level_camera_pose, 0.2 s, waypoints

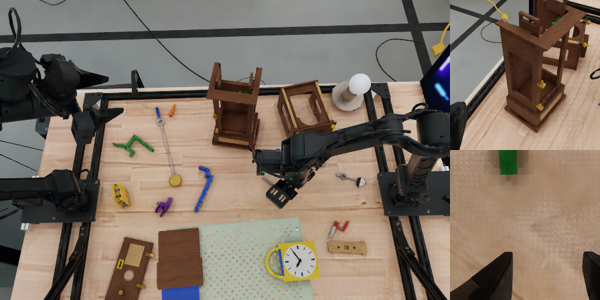R 155 958 313, 3 100 -2, 70 -1 71, 35. L -253 592 390, 76 49 42, 48 0 -88, 80. Camera 1009, -3 91 41, 100 4 0
R539740328503600498570499571035 L437648347576549542548500412080

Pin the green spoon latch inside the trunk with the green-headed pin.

R536740329492599510570499572034
